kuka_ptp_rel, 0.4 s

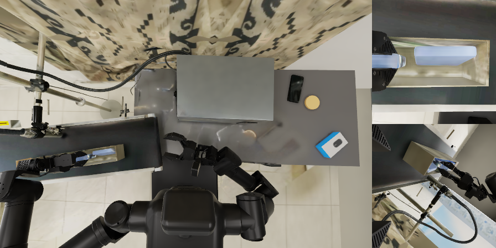R joints 10 -36 35 -140 15 2 39, 243 118 238, 17 97 -16, 80 -4 60, 108. L joints 122 49 102 -115 22 -10 -68, 174 529 183, 3 -17 -98, -99 -15 0, 19. Camera 303 4 1089, 5 -1 -100, 0 -100 1

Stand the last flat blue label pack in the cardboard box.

R: GRIP(107.7)
L: PTP_REL {A1 -0.04, A2 -0.08, A3 0.07, A4 -0.05, A5 -0.10, A6 -0.01, A7 -0.01}
L: GRIP(32.0)
